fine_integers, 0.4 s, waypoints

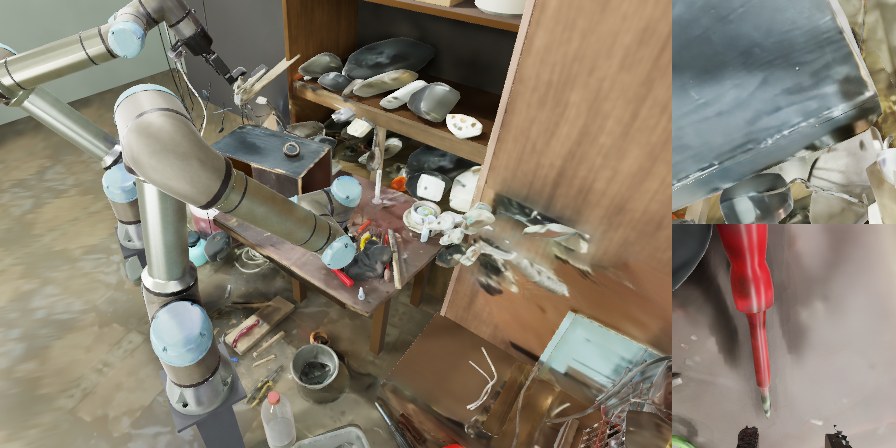R 444 -91 66, -3 38 -92, -100 2 4, 31. L 377 370 437, 49 1 -87, -3 100 -1, 88. Camera 3 -892 947, 40 64 -65, 86 -52 1
44364,-9139,6576,-19876,20493,4348,3074,37661,37005,43735,-493,26270,-47,8755

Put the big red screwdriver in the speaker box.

45509,-14828,7462,-20293,17977,5830,3014,37660,37005,43738,-492,26269,-47,8760
